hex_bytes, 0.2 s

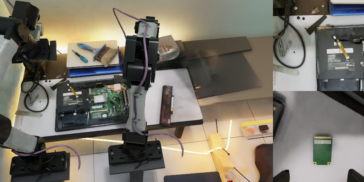R 35 853 740, -6 100 6, 82 1 58, 50. L -332 655 616, -6 89 44, 99 1 11, 90. Camera 952, 0 81 59, 100 0 0

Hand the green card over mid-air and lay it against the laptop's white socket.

7CA82E8347FA7DD80D701800800800800800800000
